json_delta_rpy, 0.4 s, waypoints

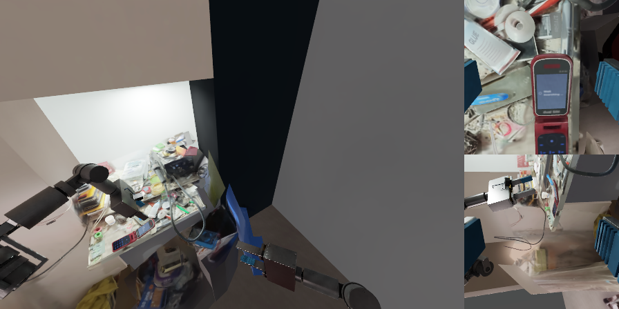R 293 -34 184, 41 89 -21, -8 -19 -98, 74. L 493 413 126, 17 -25 -95, -83 -56 0, 74. Base. Camera 56 1 757, 81 0 -58, 0 -100 0

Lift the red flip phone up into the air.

{"right": {"position": {"x": 0.0, "y": 0.1, "z": 0.0}}, "left": {"position": {"x": -27.5, "y": 11.5, "z": -54.9}, "rotation": {"roll": -0.1, "pitch": -0.4, "yaw": 1.0}}, "base": {"forward": 0.1, "left": 0.0, "turn_left": -0.1}}
